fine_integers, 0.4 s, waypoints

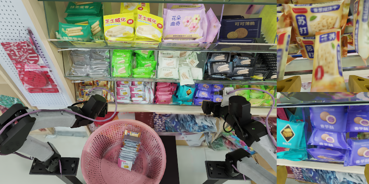R 250 -324 188, 86 18 -48, 14 -98 -11, 83. L 291 227 81, 78 -4 -63, -7 -100 -2, 51. Camera -263 14 954, 59 1 -81, 2 -100 0
24972,-32408,18784,-25637,-1011,-14949,8309,29115,22662,8084,28267,-1133,13489,5095

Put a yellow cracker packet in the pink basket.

25779,-24187,15184,-24325,1782,-16733,7736,29639,21897,8737,27956,-1383,13440,3980
